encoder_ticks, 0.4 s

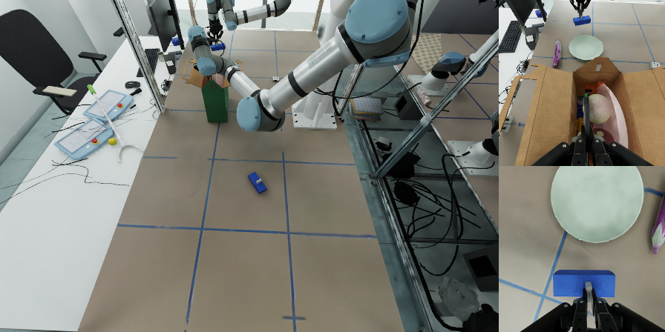R joints 77 -63 63 -77 130 -92, 696 -679 120, 1 -5 -100, 94 34 0, 10. L joints -52 -150 -68 -117 -136 17, 648 -10 274, 3 -47 -88, -100 -5 -1, 8. Camera 388 1115 996, 1 -56 -83, -100 -3 1
2920,1326,2770,1170,3521,1007,10,1455,343,1270,722,495,2241,8

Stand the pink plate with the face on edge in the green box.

2920,1326,2770,1170,3521,1007,0,1459,344,1275,716,498,2239,0
